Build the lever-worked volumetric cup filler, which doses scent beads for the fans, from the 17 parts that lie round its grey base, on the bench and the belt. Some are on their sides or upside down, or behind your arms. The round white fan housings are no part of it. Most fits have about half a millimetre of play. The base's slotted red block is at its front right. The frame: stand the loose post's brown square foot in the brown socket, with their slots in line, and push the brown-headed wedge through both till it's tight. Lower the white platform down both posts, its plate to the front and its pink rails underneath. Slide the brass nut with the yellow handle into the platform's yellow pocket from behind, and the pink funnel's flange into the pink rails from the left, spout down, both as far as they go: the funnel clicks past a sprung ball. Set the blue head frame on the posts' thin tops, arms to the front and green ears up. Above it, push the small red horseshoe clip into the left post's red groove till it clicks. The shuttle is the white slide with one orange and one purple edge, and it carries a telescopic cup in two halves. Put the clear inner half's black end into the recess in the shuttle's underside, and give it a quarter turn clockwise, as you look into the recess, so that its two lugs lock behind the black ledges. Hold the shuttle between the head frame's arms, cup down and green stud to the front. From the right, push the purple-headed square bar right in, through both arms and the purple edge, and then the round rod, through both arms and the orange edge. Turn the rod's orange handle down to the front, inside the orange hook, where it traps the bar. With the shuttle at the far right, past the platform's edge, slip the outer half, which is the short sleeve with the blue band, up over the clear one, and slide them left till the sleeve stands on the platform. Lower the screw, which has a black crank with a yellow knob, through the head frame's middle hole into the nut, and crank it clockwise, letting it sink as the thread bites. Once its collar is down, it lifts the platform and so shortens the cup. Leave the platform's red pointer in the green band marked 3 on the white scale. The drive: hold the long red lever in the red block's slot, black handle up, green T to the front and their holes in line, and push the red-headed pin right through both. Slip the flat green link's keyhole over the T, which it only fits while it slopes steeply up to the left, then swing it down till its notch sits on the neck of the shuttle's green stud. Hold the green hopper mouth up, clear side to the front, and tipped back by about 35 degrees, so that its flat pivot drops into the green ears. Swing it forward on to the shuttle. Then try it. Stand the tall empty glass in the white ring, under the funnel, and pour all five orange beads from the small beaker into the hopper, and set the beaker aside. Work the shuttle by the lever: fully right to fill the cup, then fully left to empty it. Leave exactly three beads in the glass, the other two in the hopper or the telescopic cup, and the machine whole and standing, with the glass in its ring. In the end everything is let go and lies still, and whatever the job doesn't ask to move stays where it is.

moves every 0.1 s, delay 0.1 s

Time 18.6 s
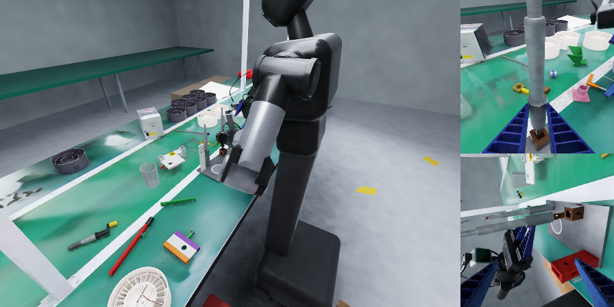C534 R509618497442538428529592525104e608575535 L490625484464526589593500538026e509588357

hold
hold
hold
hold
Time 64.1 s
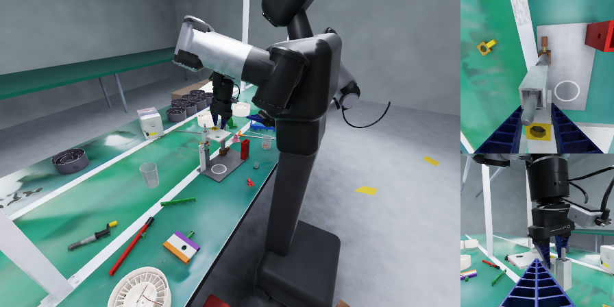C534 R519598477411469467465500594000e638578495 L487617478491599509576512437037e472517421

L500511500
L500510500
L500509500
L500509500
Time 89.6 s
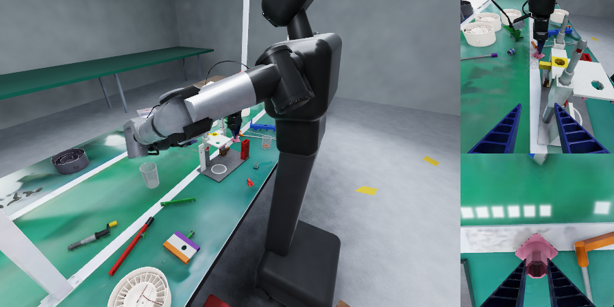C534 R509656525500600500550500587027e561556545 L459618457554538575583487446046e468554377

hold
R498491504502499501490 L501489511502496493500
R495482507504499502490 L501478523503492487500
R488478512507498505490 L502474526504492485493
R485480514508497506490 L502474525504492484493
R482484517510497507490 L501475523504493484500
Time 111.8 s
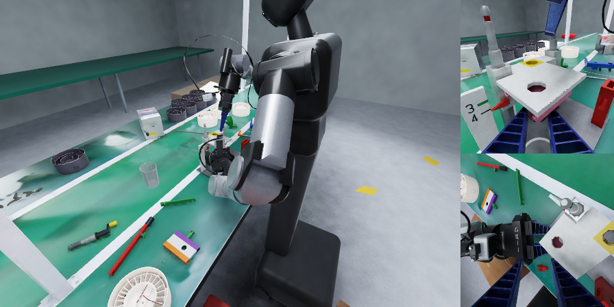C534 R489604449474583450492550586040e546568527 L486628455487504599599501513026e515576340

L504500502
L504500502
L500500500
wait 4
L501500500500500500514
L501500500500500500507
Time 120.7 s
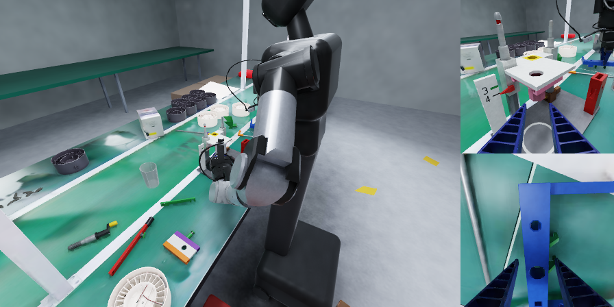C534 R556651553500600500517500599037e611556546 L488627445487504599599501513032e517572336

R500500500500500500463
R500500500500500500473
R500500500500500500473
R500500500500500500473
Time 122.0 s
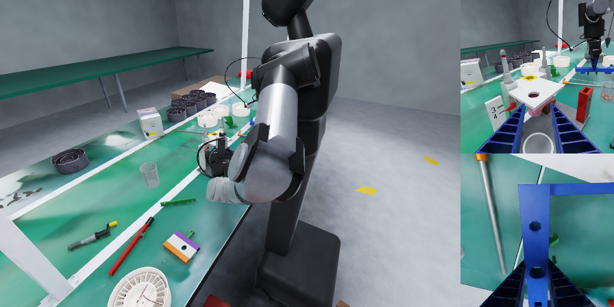C534 R554642548505599491522508597028e606554548 L490609439495495600600504505039e514560330

R485471484490508493490 L499451507505511502500
R482472482488509493490 L497449516505512501500
R482473481487510493490 L498450521505513499500
R482473480488510492490e470493506 L501451524505512497500
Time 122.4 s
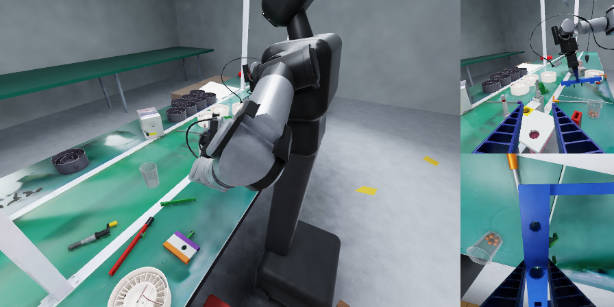C534 R549631541513596475535519592028e598555550 L489591443510489599599504491040e505551330

R482473479487510492490e470489506 L504451526506512496500
R484472481488510491490 L507453526506511495500
R483473480487510491490 L509456526506509494500
R482472478487510492490 L511461525506507494500
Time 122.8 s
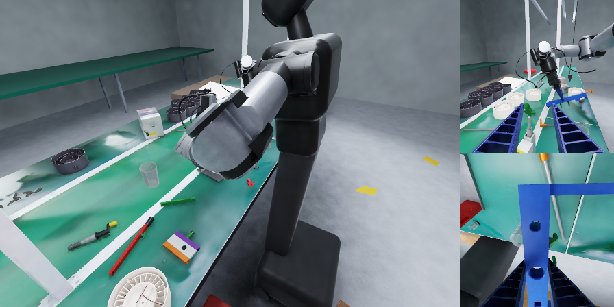C534 R542620531519587454551531580028e586553552 L491571453524480595597498475040e496548334

R483472479487511492490e479488502 L511465524506506495500
R484473480487510492490 L510473523504505496500
R485475483489509492490 L508479522503504497500
R490484488493505495490 L506488513
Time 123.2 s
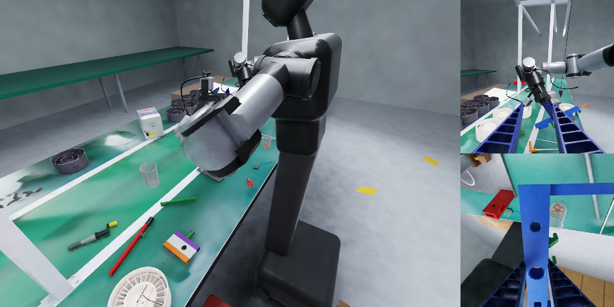C534 R534607520521571433568539562028e576550552 L495558464530471591594492466040e491551339

R490484488493506495490 L503496505
R487478482489509493490
R490484488492506495490
R490484488492506495490
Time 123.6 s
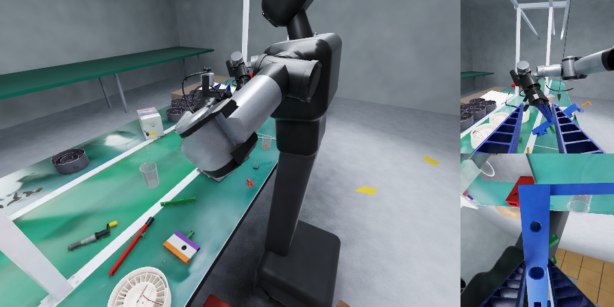C534 R530600515519562424576540552028e572548551 L495556465531471590594493466040e489552340

R487477482489508493490e492494499
R490484487492505495490
R490485488493506495490
R486477482489509493490
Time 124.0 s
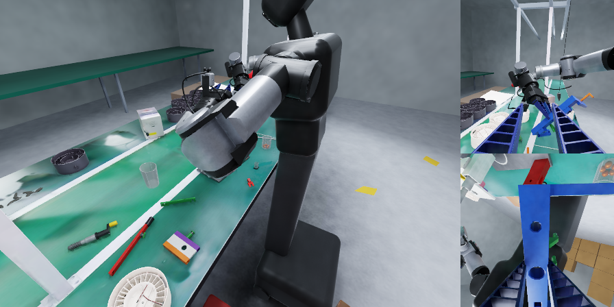C534 R525592508516549414584539537028e569547551 L495556465531471591594492466040e489552340

R490483487492506496490
R490484487492506496490e499495501
R487476482488508493490e500495501
R492484488493505495490
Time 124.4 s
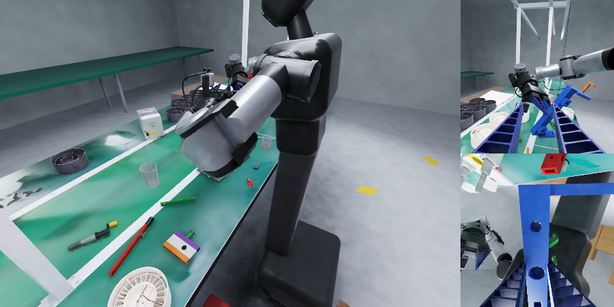C534 R520584502510536407590536524028e569548551 L495556465531471591594492466040e489552340

R491484487493505495490
R487476482489508493490
R491483487492506496490
R492484488492506496490
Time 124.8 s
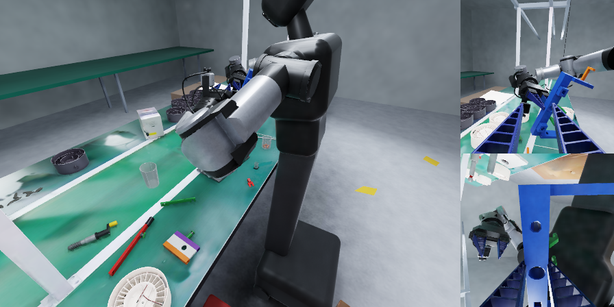C534 R515577496504523403595530511028e570548551 L495556465531471591594492466040e489552340

R487476483488509493490
R492483487492505495490
R492483487492505496490
R486475483489509494490
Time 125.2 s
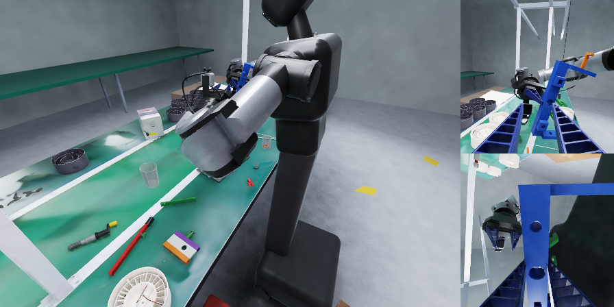C534 R510568490494509401597522496028e574550551 L496556465531471591594492466040e489552340

R492482487492506495490
R492483487492505495490e511517496
R487476483488508493490e515523494
R492480487491506497490
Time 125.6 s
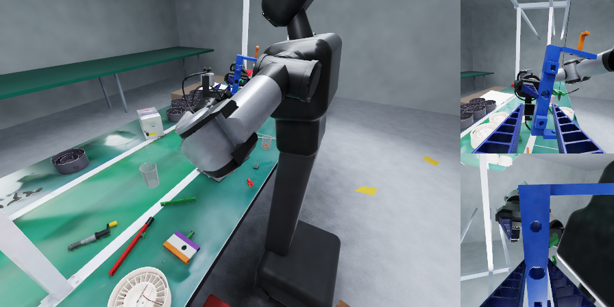C534 R506562484485498401598512485028e578553551 L496556465531471591594492466040e489552340

R493483488492505497490
R490480486491506495490
R492482486492505495490e511519492
R496489493495503498490e508521491
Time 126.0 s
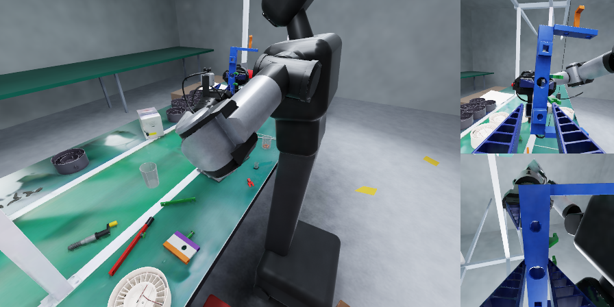C534 R501554478476487404597503475028e581558550 L496556465531471591594492466040e489552340

R496488495495503499490
R495489494495504497490
R497489493495503498490e506515492
R497492495497502499490e505517490
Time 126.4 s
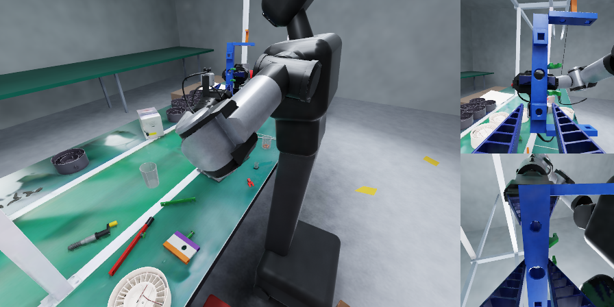C534 R499551475470482406595497470028e584563547 L496556465531471591594492466040e489552340

R497491497497502500490
R498493497497502499490
R498494496497502499490
R498493497497501499490e502511493
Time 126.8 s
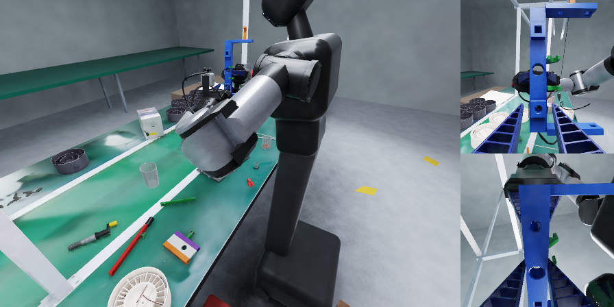C534 R498548474467479408594495467028e585568545 L496556465531471591594492466040e489552340

R498493497498501499490e502512492
R499494498
R500497499
hold
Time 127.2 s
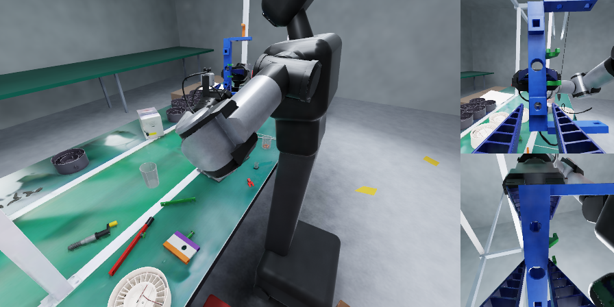C534 R497547473466478409594493466028e586571543 L496556465531471591594492466040e489552340

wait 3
L503498506
L505496513
L504497509
L503497507
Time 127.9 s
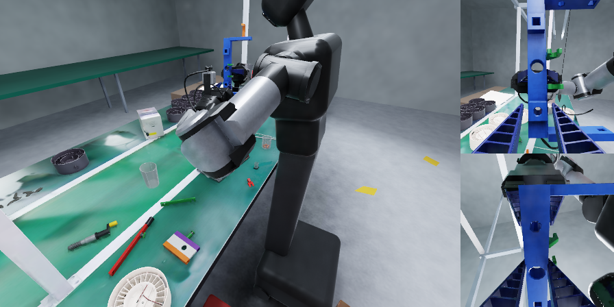C534 R497547473466478409594493466028e586571543 L497556468531471591594492466040e489554342

L503497509
L503496509
L502498507
L502498506
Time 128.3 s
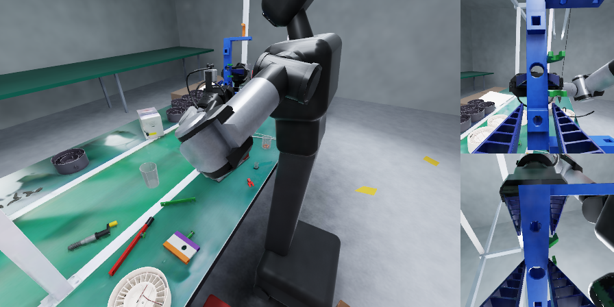C534 R497546473466478409594493466028e586571543 L498555472531471591594492466040e487556344

L503498507
L503498507
L502498505
L501498503
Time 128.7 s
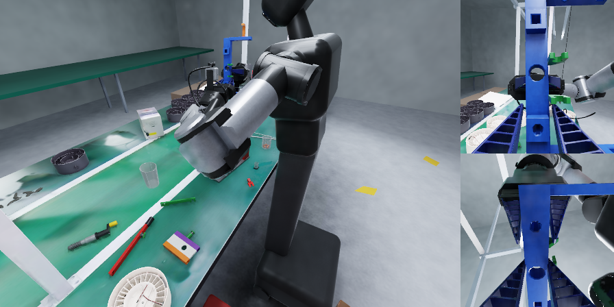C534 R497546473466477409594493466028e586571543 L499554474531471591594492466040e487557345

L501499501500499500460
L500500500500499500460
L500500500500500500473
L499500500500500500473
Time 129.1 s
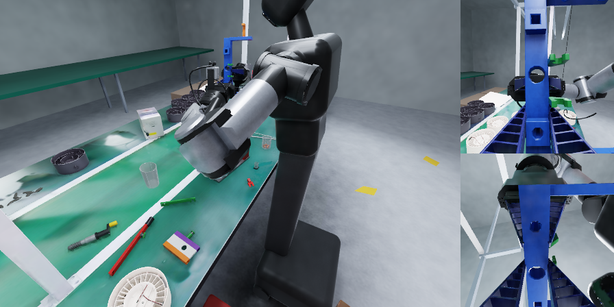C534 R497546472466477409594493466028e586571543 L499553475530471591594493466028e487558346

L499500500500500500473
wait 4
R500500500499500499515
R500500500499500499515
R501500500500500500512
hold
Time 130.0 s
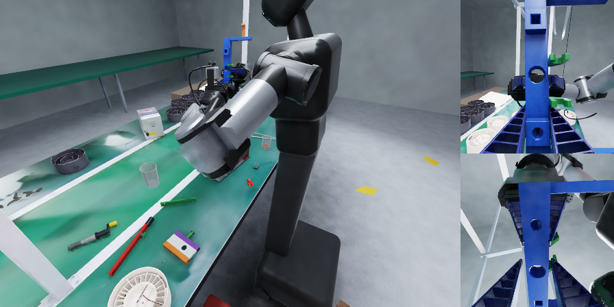C534 R497546473465477409594492466040e586571543 L499554475530471591594492466028e486558346

hold
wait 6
R503503509
R507505519
R505508525501501499500
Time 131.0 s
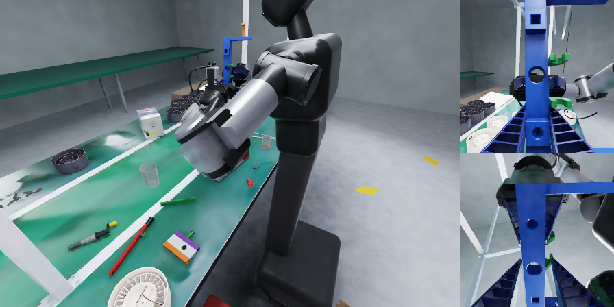C534 R499547475466477409594493467041e587571543 L499554475530471591594493466028e486557346

R505510524e507502499
R503513525504500498500e504501499 L496507498494502504490
R501516526506500497500 L492514496488503507490
R499519527509501497500 L490516497486503509490
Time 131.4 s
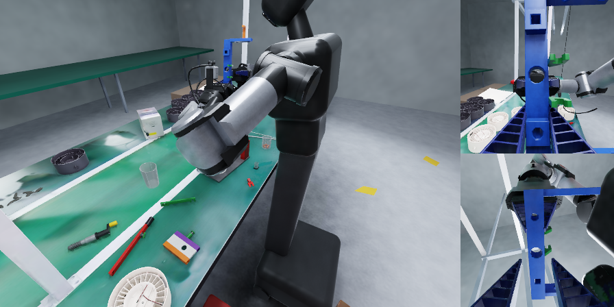C534 R501553486466483407594492467041e589569544 L497556474534480592593494465028e484551345

R498524527511500497500 L490516497486504509490
R498515517507500498500 L493510498491502506490
R497516516507500497500 L494509498492502505490
R497524521511499496500 L493513497489503506490
